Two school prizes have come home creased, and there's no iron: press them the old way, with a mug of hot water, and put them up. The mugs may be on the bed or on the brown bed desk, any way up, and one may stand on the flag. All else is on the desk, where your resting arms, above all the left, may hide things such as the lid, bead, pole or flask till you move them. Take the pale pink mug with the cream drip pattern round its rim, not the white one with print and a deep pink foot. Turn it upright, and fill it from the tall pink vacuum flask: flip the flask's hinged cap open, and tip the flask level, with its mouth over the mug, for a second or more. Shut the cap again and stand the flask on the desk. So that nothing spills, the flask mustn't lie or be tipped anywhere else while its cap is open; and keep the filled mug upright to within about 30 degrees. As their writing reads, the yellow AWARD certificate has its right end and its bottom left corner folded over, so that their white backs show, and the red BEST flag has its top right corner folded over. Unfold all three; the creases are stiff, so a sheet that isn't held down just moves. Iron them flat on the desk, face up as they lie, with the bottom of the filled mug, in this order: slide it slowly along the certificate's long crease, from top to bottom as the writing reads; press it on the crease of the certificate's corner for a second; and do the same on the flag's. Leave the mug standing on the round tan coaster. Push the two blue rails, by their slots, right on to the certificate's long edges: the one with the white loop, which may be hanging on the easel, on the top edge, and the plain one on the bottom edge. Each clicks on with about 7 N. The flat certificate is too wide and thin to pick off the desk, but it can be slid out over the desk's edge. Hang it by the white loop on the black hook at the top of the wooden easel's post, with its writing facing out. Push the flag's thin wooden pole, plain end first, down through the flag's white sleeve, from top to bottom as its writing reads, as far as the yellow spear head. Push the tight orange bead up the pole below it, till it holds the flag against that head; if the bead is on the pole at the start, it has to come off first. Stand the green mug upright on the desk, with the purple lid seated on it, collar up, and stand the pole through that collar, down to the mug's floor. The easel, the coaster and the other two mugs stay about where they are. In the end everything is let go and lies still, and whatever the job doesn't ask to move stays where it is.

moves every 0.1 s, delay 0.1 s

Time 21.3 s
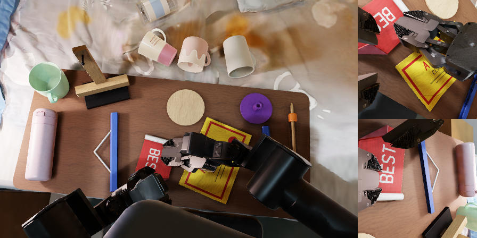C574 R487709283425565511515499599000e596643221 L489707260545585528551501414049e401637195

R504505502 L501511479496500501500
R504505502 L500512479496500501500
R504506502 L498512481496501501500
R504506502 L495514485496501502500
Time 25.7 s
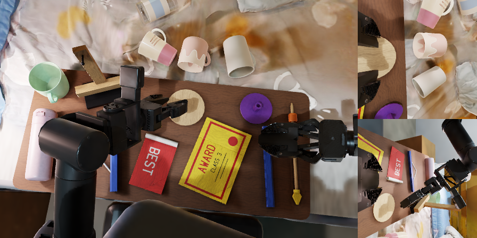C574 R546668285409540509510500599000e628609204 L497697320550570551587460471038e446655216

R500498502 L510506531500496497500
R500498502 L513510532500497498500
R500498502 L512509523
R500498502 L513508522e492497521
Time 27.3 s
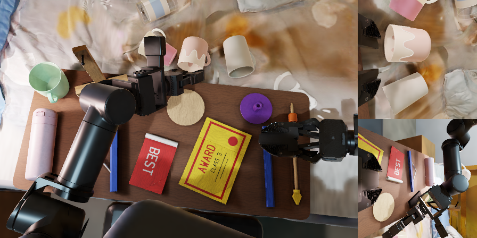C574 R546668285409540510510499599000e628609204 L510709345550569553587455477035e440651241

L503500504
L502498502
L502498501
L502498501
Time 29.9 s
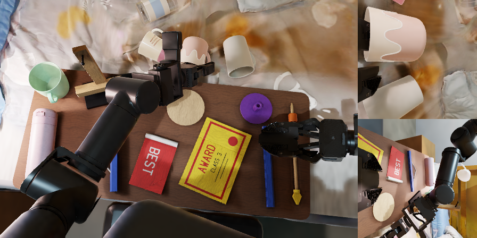C574 R546668285409540510510499599000e628609204 L519720356549567556587456478018e447645254

L497503500500500501491
L497503499500500501491
L497503499500500501491
L499492499
L500481499
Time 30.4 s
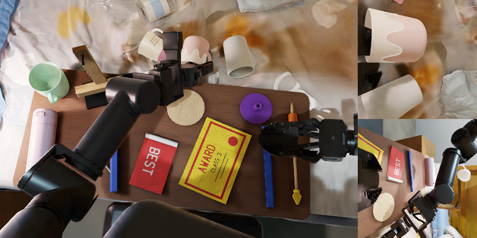C574 R546668285409540510510499599000e628609204 L519720356548568556587457477010e446645255

L502474501
L501474502
L500486500e489497504
L499495501e491497504
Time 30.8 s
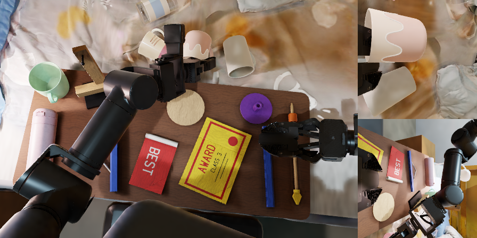C574 R546668285409540510510499599000e628609204 L521710356548568555587456477010e444645254

L497501500
L498500501
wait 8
L502491498495495495491
L503482495490490491491
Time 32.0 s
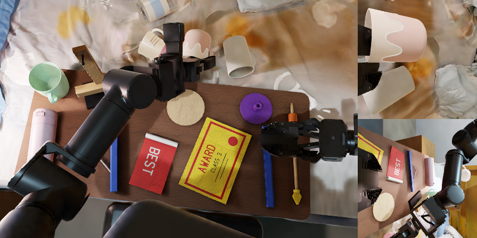C574 R546668285409540510510499599000e628609204 L520710356548568555587456479010e442644255

L507475495489488488491
L507475495489488488491
L506477495489488488491e498501498
L505478495489488488491e495501499
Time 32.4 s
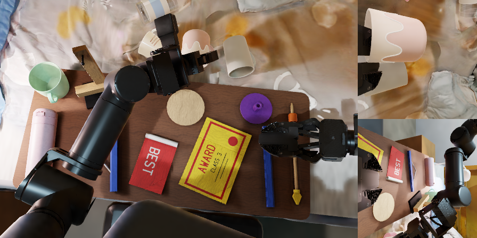C574 R546668285409540510510499599000e628609204 L522701353549570552581442503010e445646252

L503482495489489490491
L504482495489488489491
L503484494489488488491
L501487494489488488491e498503493
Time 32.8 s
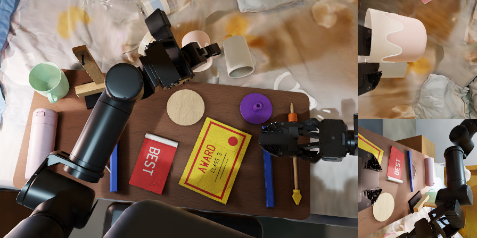C574 R546668285409540510510499599000e628609204 L522693351550572548570433526010e446647250

L499490494489488489491e493503494
L498493493489489490491
L499494492489489489491
L498494493489488489491
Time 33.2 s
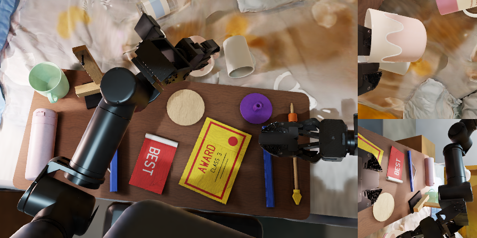C574 R546668285409540510510499599000e628609204 L522689349553572545553431549010e446649247

L497494493488488489491e497504491
L497493493488488488491e492503493
L496495493489488490491
L498495492489488490491
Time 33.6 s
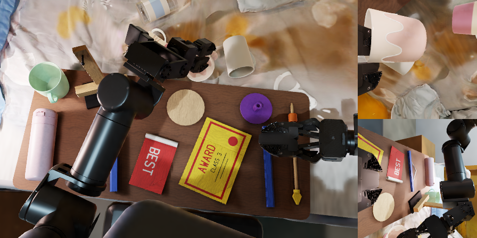C574 R546668285409540510510499599000e628609204 L520687347556571542532435569010e446650244

L499494492489488489491e501503491
L498494493489488488491e496503493
L497495493489489489491
L498495492489489489491
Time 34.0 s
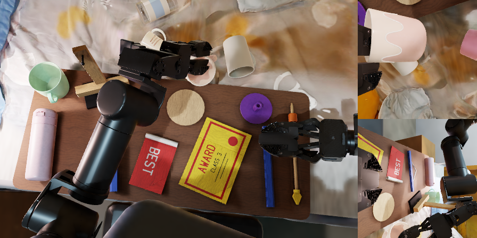C574 R546668285409540510510499599000e628609204 L519684344559570541512443581010e447651240

L497494493489488489491
L496495492488488489491e498502493
L493497490489488489491e495503491
L492499488489488490491
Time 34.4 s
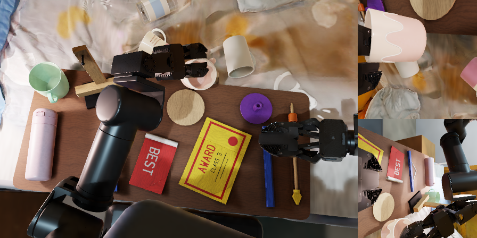C574 R546668285409540510510499599000e628609204 L517682341562568539489458590010e449652236

L488504485488488490491
L485505483489488489491e494504482
L481508481489488489491e491504479
L480509481489489490491
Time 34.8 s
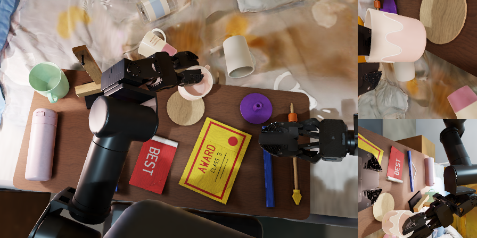C574 R546668285409540510510499599000e628609204 L511683335566564539466479592010e448654230

L487506488493493494491
L491507490495494495491e489501490
L493508490495494494491e484501491
L490511489495495496491
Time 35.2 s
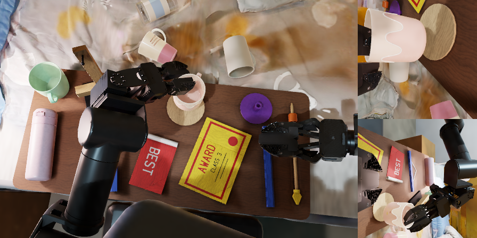C574 R546668285409540510510499599000e628609204 L506686330568562540455492589010e446655224

L493508492496496497491
L495504496497498498491
L499504499e483499502
L500506500e478498503
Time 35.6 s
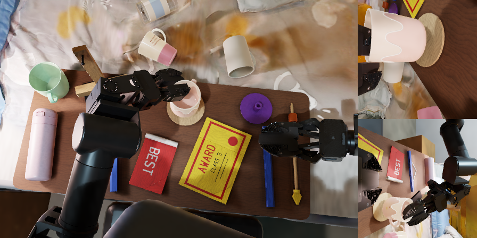C574 R546668285409540510510499599000e628609204 L503689328568562539451499587010e443655221

L499508499
L501508498
L500508499
L500507499e483498502
